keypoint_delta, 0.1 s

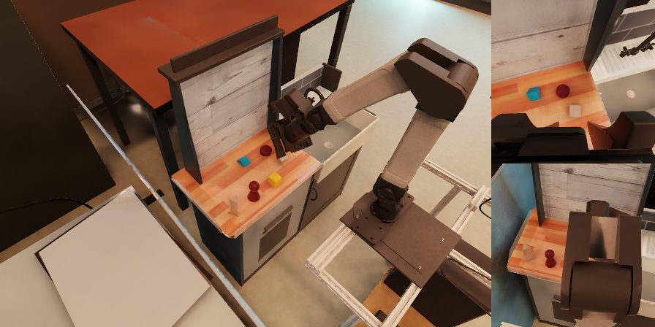R 128 677 614, -25 83 51, 89 0 45, 59. Camera 735, 0 76 65, 100 0 0

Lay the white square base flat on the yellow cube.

R501507502499502498508502501
